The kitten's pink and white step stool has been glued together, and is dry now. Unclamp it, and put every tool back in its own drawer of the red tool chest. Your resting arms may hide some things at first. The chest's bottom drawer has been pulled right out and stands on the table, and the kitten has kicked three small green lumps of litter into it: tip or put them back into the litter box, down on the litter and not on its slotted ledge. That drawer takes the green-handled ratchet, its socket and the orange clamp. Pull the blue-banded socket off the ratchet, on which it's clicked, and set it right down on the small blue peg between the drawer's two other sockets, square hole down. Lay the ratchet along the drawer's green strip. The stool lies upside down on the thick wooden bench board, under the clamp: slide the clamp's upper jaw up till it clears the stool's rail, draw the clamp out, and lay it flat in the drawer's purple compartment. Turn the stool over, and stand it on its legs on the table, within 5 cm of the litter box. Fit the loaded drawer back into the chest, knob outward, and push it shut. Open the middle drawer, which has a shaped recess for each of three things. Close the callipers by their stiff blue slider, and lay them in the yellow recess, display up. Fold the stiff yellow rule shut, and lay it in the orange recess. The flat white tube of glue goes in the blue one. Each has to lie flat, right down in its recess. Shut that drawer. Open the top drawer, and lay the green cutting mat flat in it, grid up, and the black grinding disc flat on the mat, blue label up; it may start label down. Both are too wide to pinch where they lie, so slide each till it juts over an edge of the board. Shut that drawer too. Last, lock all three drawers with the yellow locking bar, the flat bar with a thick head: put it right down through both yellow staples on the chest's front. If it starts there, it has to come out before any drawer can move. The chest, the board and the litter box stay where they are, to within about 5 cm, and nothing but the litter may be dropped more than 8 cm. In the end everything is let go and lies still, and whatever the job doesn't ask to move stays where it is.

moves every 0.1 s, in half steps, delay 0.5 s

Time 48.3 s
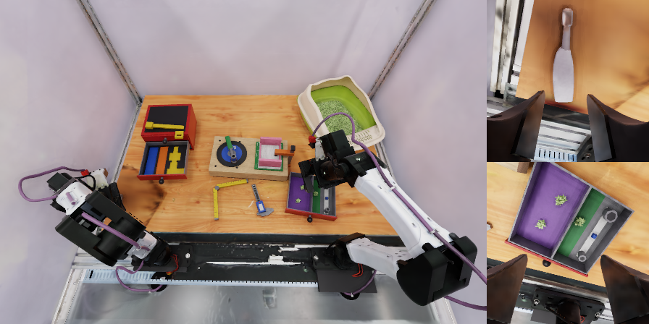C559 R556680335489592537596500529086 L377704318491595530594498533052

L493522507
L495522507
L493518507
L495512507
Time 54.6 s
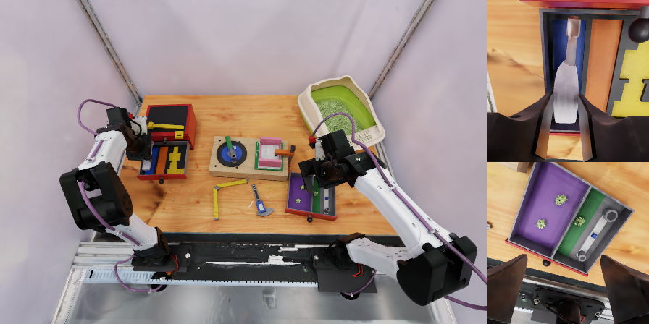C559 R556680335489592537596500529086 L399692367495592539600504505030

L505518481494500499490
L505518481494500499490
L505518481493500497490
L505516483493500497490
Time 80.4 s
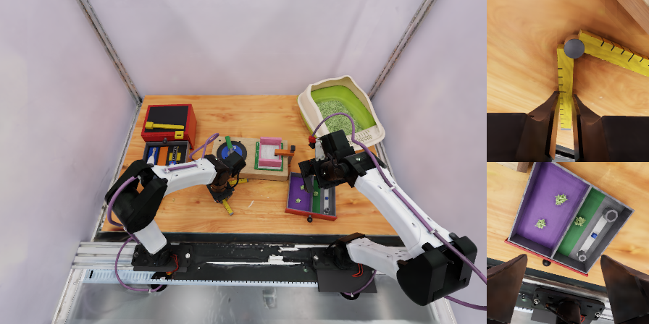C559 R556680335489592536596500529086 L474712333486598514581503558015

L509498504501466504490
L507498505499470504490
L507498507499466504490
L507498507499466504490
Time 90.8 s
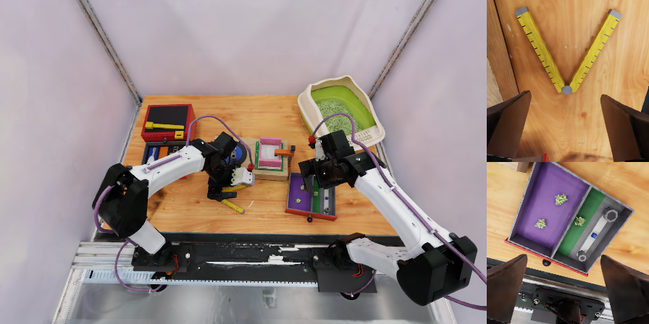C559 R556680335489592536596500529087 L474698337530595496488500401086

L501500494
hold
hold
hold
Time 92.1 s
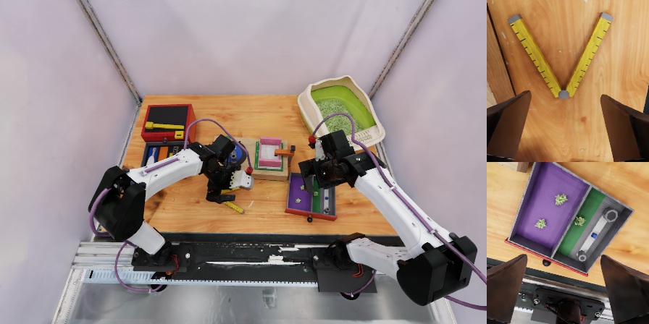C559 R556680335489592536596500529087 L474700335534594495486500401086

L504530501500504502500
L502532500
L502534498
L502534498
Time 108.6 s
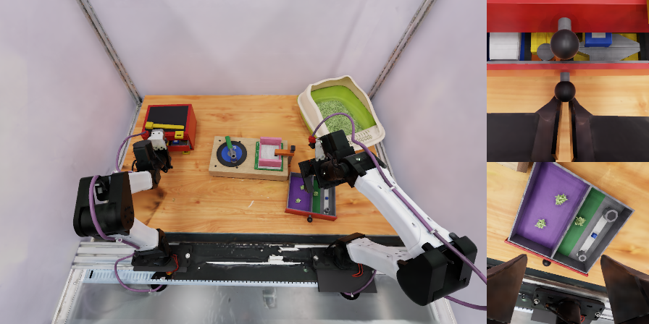C559 R556680335489592536596500529087 L415704378499556583600498502008

L497454537517498505500
L499466527513498504500
L498484513507500503500
hold
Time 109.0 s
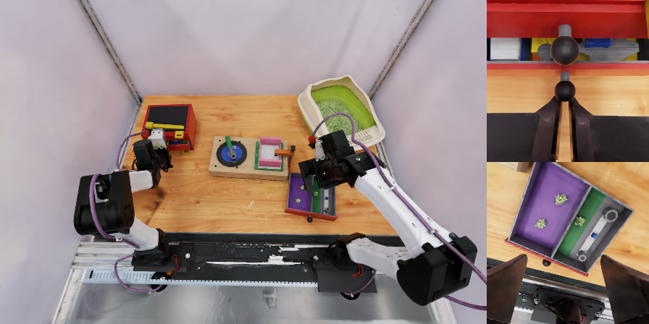C559 R556680335489592536596500529087 L415703380498555584600499503008

hold
hold
R499510506498488498486 L499496484500500500500
R496520513497476496486 L500496467496500501500
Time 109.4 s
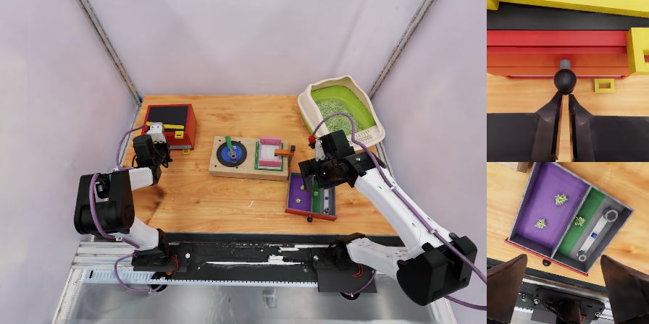C559 R556680335489592536596500529087 L414699384497550587600500504008

R491530518495462495489 L497494454
R488534525495452497500 L497496440492500501500
R490528520498458498486 L498508443490500500500
R493518516500468500487 L498536445482500499500
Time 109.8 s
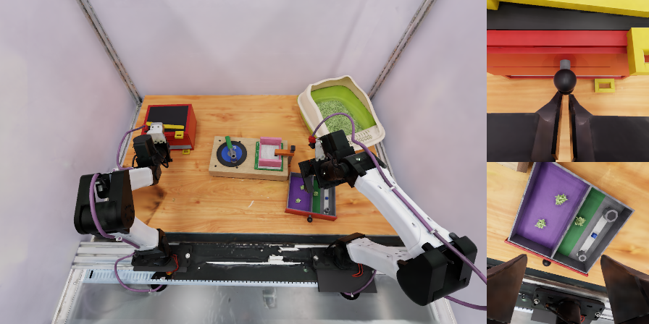C559 R556680335489592536596500529084 L414699384497550587600500504008

R491518516502466502489 L500562447475500499500
R487526519500458502500 L500570447471500497500
R489528518498462502487 L501568449473500497500
R490524514498470502488 L499566451473500499500
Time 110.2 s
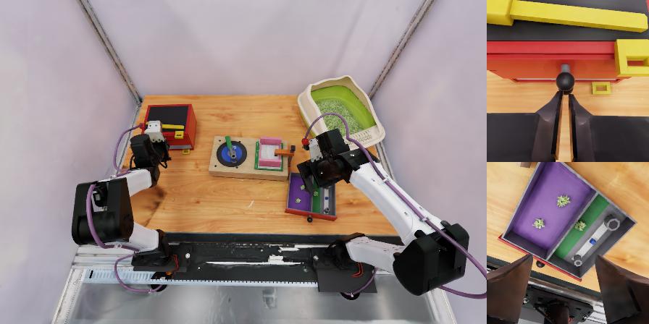C559 R555685337486594529589500545069 L414690383496542591600501504008

R490522514501468504488 L500558455477500498500
R489526516503460504495 L498538468484500499500
R487530517501460504492 L497518482490500500500
R488530514501462504494 L497504494
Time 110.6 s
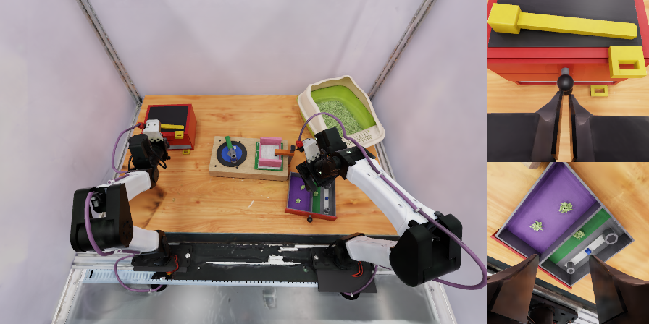C559 R554688339481595526581500559056 L415691382496543590600501504008

R485536519501452506500
R484544521504442509500 L498496502
R483564519504448509500 L499494504
R485576515504456509500 L499494506
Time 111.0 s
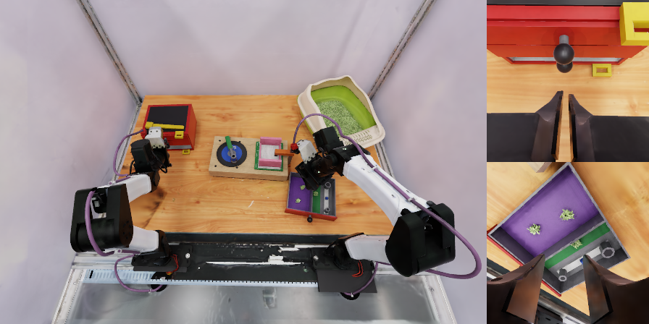C559 R553691341477595523571500570042 L415698376496552585600500504008

R487580508503470507500 L499492506
R489576508503482507500 L499492506
R492550510505490507500 L499492506
R492526510505494507500 L499494506
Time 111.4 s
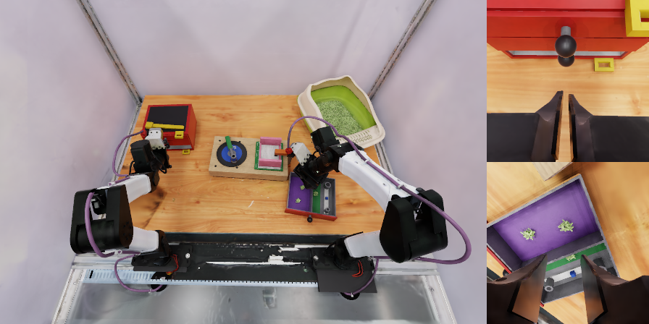C559 R552696344472594517555501583039 L414698375496554584600501504008

R495508507505496505500 L499494506
R496506501 L499494506
R497506496 L499494506
R499506492 L501494506
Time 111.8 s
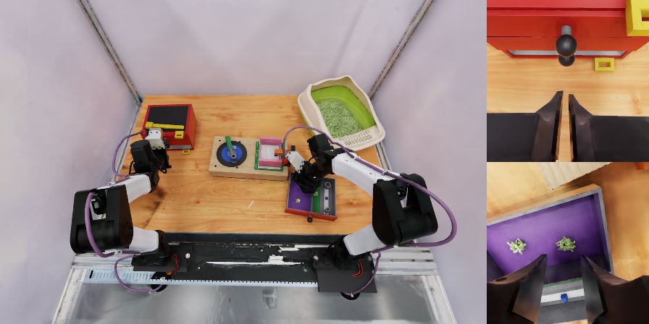C559 R551708344469594513545503589038 L414698375496554584600501504008

R499506492 L501494506
R499504494 L501494506
L501496504
L501496504
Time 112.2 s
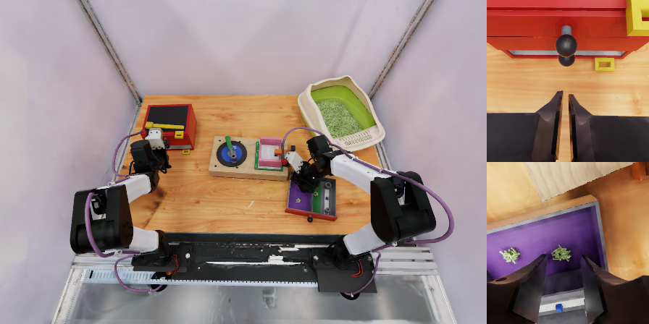C559 R550709345468593516544500590038 L414698375496554584600501504008

hold
hold
hold
hold
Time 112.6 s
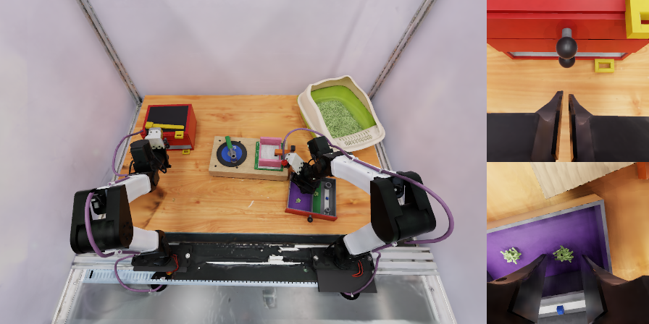C559 R550709344467593515544501590038 L414698376496553585600501504008

hold
R500500500500500500462
R500500500500500500462
R500500500500500500475
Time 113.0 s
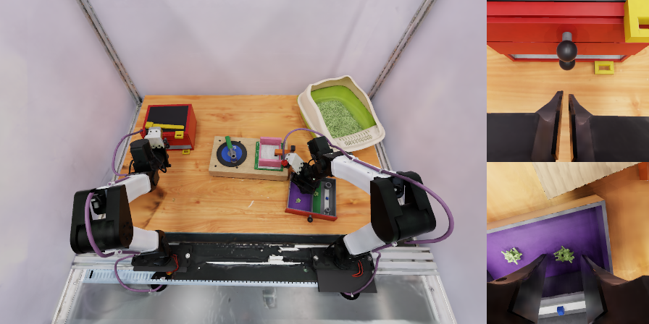C559 R550709344466593515544502590038 L414697376496552585600501504008

R500500500500500500483
R500500500500500500483
R500500500500500500483
R500468500
R500436500
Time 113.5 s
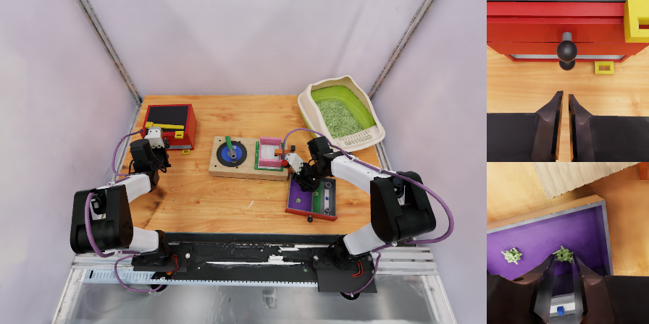C559 R550709344466593515544502590018 L414697376496552585600501504008

R517402525500514500490
R535374559504526499490
R559372585506542499490
R573384586502550498490
R578400581495556497490
R580410579493558497490
R582410582493562497490
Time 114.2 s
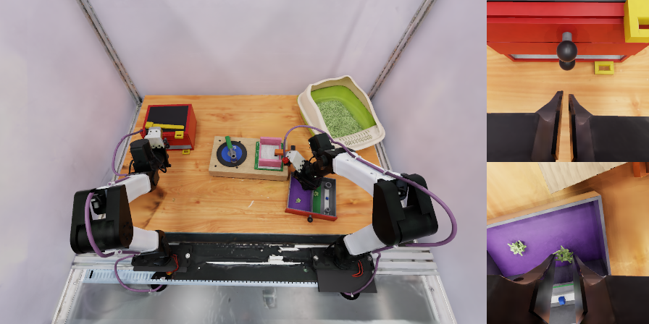C559 R552700348466593517547501588018 L414697376496552585600501504008

R585410586496564499490
R591438597498568498490
R596468602500572500490
R599492606500576502490
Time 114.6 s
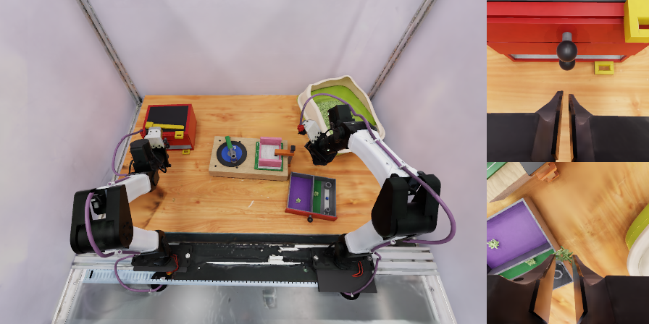C559 R562683365471591530567497574018 L414697376496552585600501504007

R600496612503578504490
R599506618509578502490
R597516618513578504490
R597526618517578503490
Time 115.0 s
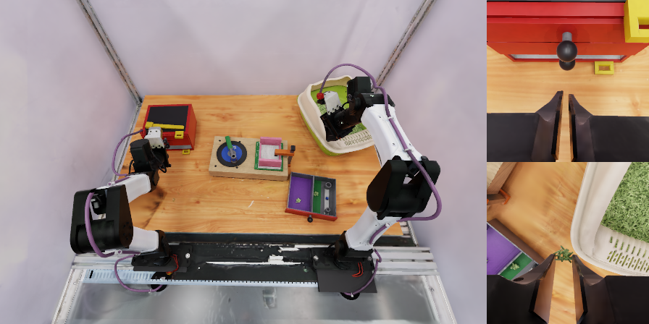C559 R575671383480589540586496551018 L414697376496552585600501504007

R602526630521580502490
R586534614522568500490
R570542591520556498490
R542552551516538497490
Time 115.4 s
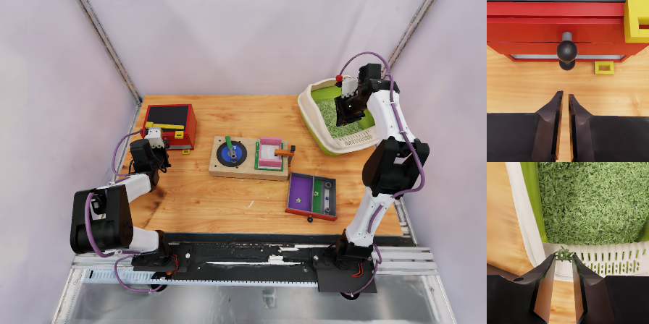C559 R591677402493589545599500516018 L414697376496553585600501504007

R527554536513524495490
R519536525511516496490
R516510521511512494490
R517484525515510493490
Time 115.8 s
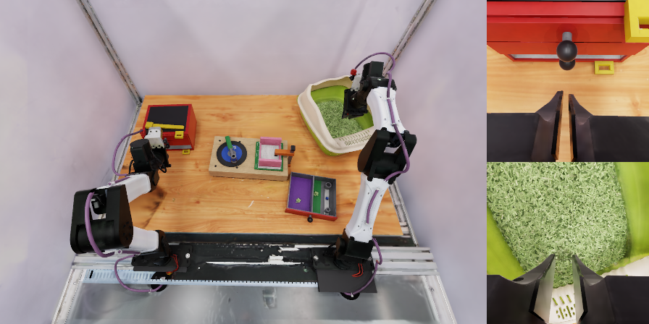C559 R601686416504587549599502489018 L414697376496553585600501504007

R516482521513510492490
R515484514509510492490
R515480514507510493490
R512480512507508495490
